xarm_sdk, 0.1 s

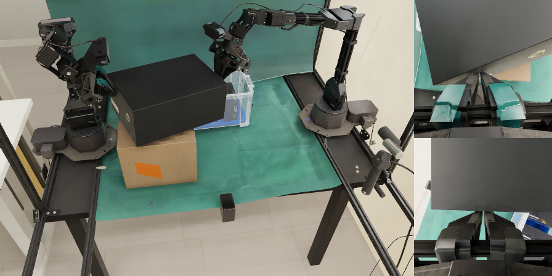R -76 -3 314, -24 48 -84, 91 42 -2, 0. L -131 317 333, 28 -57 -77, -95 -8 -29, 0. Camera -985 157 909, 73 -10 -68, -14 -99 0
right.set_servo_cartesian([-76.3, -3.3, 314.3, -178.4, -32.5, 114.0])
right.set_gripper_position(0)
left.set_servo_cartesian([-130.7, 317.2, 333.5, -159.3, -34.6, -97.5])
left.set_gripper_position(0)

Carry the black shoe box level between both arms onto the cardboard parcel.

right.set_servo_cartesian([-75.1, 33.7, 331.2, -179.9, -38.6, 114.8])
left.set_servo_cartesian([-127.3, 331.6, 317.1, -155.0, -36.6, -98.2])
